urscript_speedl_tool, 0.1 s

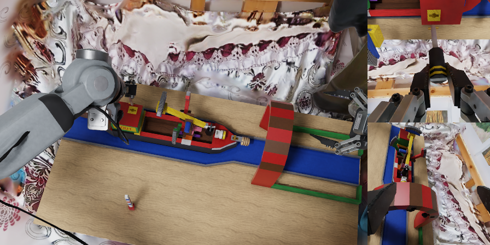R 281 820 380, -72 50 48, 28 -43 86, 91. L -141 944 509, 10 88 47, -99 4 14, 19. Camera 1290, 0 92 40, 100 0 0

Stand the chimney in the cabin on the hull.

speedl(in_tool([0.000, 0.000, 0.000, 0.00, 0.00, 0.00]), a=5) # right
rq_move(23) # right
speedl(in_tool([0.010, 0.006, 0.008, -0.04, -0.01, 0.03]), a=5) # left
rq_move(255) # left
